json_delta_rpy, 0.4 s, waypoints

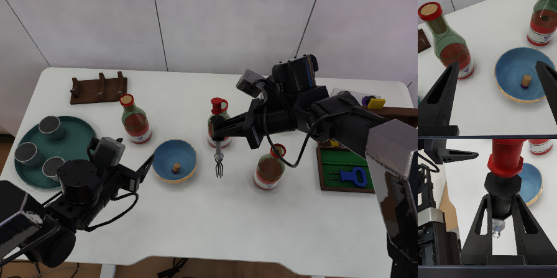R 372 -20 243, 4 88 -47, 90 -24 -38, 21. L 346 171 179, 87 -34 -36, -40 -91 -10, 80. Camera 52 -4 790, 48 2 -88, 4 -100 0

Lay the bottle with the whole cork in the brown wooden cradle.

{"right": {"position": {"x": 0.9, "y": -119.6, "z": 11.0}, "rotation": {"roll": -13.8, "pitch": 23.4, "yaw": -34.9}, "grip": 0.00}, "left": {"position": {"x": 64.1, "y": 61.5, "z": -84.8}, "rotation": {"roll": -2.7, "pitch": 4.0, "yaw": -15.4}, "grip": 0.92}}
